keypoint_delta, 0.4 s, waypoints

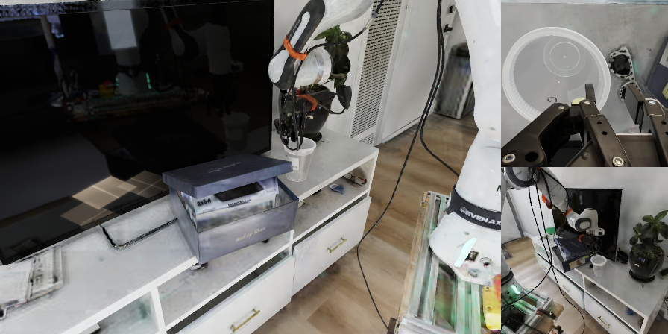R 136 513 1039, 0 100 -1, -76 -1 -65, 35. Camera 686, 0 51 86, 100 0 0

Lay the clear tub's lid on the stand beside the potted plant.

R498532503503499502497499496
